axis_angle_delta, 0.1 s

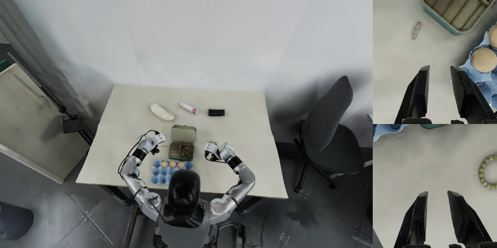R 326 -139 89, 11 32 -94, 94 -33 -1, 24. L 354 188 94, 20 -27 -94, -82 -58 0, 26. Camera -145 -5 1119, 56 3 -83, 7 -100 1

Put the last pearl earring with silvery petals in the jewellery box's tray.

right position: 0.0 -0.3 -0.1; rotation: -0.34 0.43 -0.84 0.7; gripper: 2.4
left position: 0.0 0.0 0.0; rotation: 0.59 -0.78 0.21 0.1; gripper: 2.6
